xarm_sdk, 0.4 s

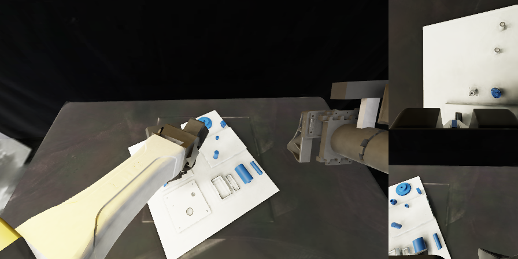R 336 -247 208, 73 0 -69, 0 -100 -1, 74. L 340 113 44, 30 42 -86, 35 -88 -31, 7. Camera 173 26 553, 56 -3 -83, -7 -100 -1
right.set_servo_cartesian([336.1, -247.1, 207.7, -179.1, -46.7, -0.9])
right.set_gripper_position(850)
left.set_servo_cartesian([339.8, 112.7, 44.2, -159.8, -24.1, 12.8])
left.set_gripper_position(84)

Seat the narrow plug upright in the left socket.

right.set_servo_cartesian([336.1, -247.1, 207.6, -179.1, -46.7, -0.9])
left.set_servo_cartesian([345.6, 110.5, 51.0, -161.1, -26.5, 14.2])
left.set_gripper_position(0)
